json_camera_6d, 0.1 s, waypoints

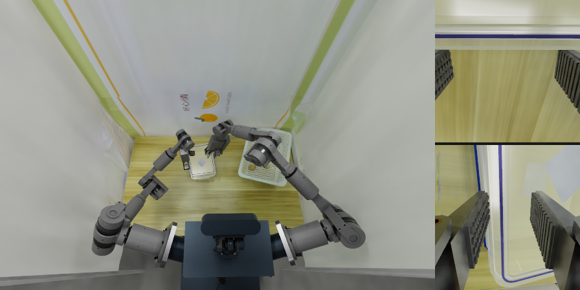R -36 62 1357, -28 49 83, -95 2 -33, 31. L -182 99 1363, -4 47 88, 17 87 -46, 73. Camera 1324, 1 -46 -89
{"right": {"position": [-0.036, 0.062, 1.357], "rotation": [0.172, 0.874, -0.454, -0.945, 0.017, -0.326], "gripper": 0.031}, "left": {"position": [-0.182, 0.099, 1.363], "rotation": [0.984, -0.133, 0.115, 0.171, 0.874, -0.456], "gripper": 0.073}}

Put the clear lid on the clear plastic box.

{"right": {"position": [-0.037, 0.061, 1.357], "rotation": [0.175, 0.875, -0.451, -0.945, 0.020, -0.328], "gripper": 0.029}, "left": {"position": [-0.178, 0.097, 1.363], "rotation": [0.985, -0.135, 0.111, 0.171, 0.874, -0.455], "gripper": 0.074}}
